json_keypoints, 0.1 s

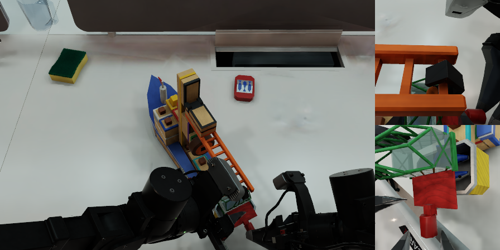R 189 -126 113, 14 78 -61, 37 -61 -70, 27. L 237 -82 134, 39 -78 -49, -88 -47 5, 45. Camera -3 -8 719, 57 2 -82, 3 -100 0
{"right": {"points": [172.6, -219.0, 186.3, 180.5, -111.3, 129.0, 197.7, -139.9, 96.5]}, "left": {"points": [190.3, 11.4, 192.6, 208.4, -97.5, 135.3, 265.8, -66.7, 132.0]}}

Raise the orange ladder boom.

{"right": {"points": [172.6, -219.1, 186.3, 180.2, -110.9, 129.6, 197.9, -140.4, 96.1]}, "left": {"points": [189.8, 10.7, 194.1, 207.2, -99.2, 138.4, 265.2, -68.8, 135.1]}}
